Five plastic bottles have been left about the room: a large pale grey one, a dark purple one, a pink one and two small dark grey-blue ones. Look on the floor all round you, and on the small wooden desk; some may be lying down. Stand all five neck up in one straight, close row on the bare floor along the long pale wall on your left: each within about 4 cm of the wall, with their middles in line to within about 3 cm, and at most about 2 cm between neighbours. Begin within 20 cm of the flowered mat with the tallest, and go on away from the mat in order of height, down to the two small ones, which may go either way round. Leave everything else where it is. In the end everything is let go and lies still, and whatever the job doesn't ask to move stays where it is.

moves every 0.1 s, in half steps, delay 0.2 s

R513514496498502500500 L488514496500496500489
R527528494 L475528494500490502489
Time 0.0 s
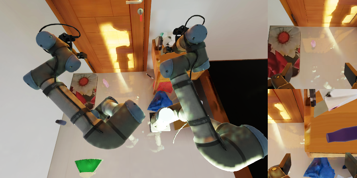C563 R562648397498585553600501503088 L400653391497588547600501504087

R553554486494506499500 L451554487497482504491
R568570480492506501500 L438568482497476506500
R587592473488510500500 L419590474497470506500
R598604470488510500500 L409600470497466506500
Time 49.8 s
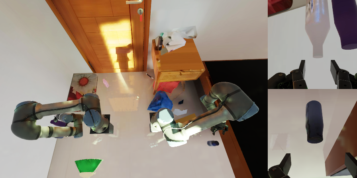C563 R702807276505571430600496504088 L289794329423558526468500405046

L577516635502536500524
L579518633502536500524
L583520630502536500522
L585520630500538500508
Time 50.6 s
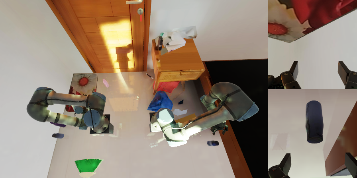C563 R702807276505571430600496504088 L321797377442555560428500430070

L606510611496538497500
L611504610496538497500
L616500603496536497500
L618498599496536497500
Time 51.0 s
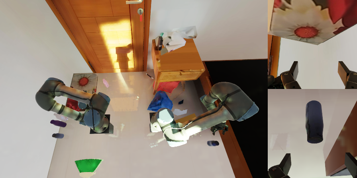C563 R702807276505571430600496504088 L340799398459557571414501449070

L624494590494536497500
L627490584494536497500
L635484569492536497500
L641482558490534497500
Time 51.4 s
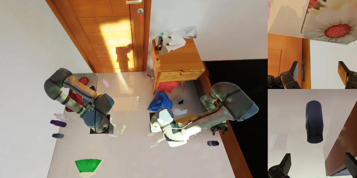C563 R702807276505571430600496504088 L359799414475559576405501468070

L630478534488530496500
L618478520488524498500
L581494514492516499500
L553508522494510499500
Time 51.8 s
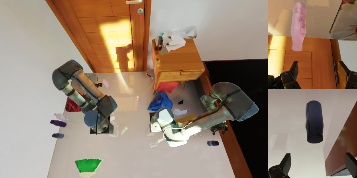C563 R702807276505571430600496504088 L386795425494565576400502490070

L519520523
L509518520
L500510510
L501506504
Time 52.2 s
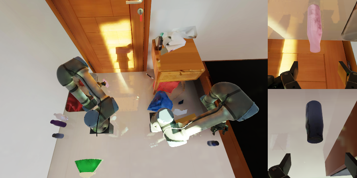C563 R702807276505571430600496504088 L395796428499568574400503496070

hold
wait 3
L504520513
L506536527
L505556547
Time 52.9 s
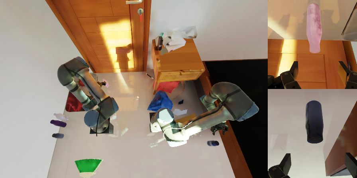C563 R702807276505571430600496504088 L395797430499568574400503496070

L503560557
L501560559
L501554557
L499544544500500500488
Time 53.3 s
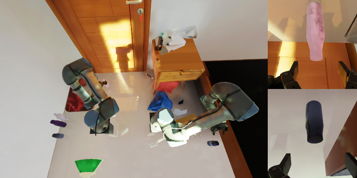C563 R702807276505571430600496504088 L396806438499568574400503496070

L501534535500500500488
L501520518500500498479
L502512512500500498490
L501506504500500500460
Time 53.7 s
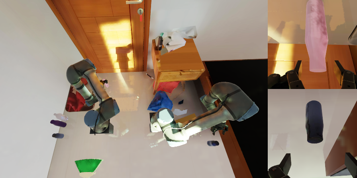C563 R702807276505571430600496504088 L396814446499568574400503496057

L500504502500500500460
L500502500498500500460
L500500500500502500470
L500500500500500500471
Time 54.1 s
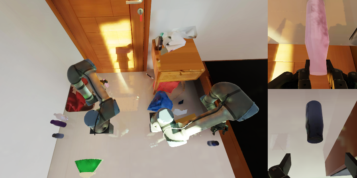C563 R702807276505571430600496504088 L396815447499568574400503496029

L500500500500500500471
hold
hold
hold
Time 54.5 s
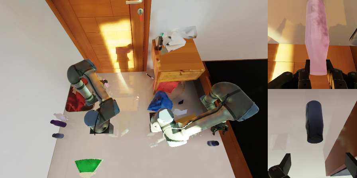C563 R702807276505571430600496504088 L396815447500568574400503496029

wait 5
L493484491
L484470483
L469440467
L460422457
L437410436498494500490
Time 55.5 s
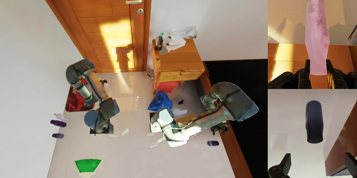C563 R702807276505571430600496504088 L394812445500568573400503496029

L422414425494492497490
L406422413492488497490
L405428409492488497490
L401438404494484499490
